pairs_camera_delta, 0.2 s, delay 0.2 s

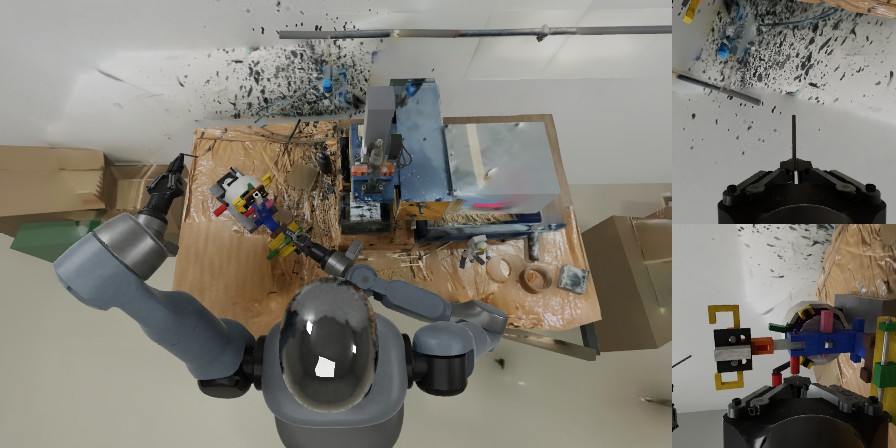R -165 13 1132, -80 -49 34, 11 44 89, 0. L -392 -169 958, 18 -87 46, -93 0 36, 4. Camera 1283, -1 -36 -93

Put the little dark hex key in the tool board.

R: position x=+0 y=+0 z=+0 rotation rx=+0.1 ry=-0.1 rz=+0.0 | L: position x=+23 y=+3 z=-1 rotation rx=-0.9 ry=-2.7 rz=+8.2 grip=-4
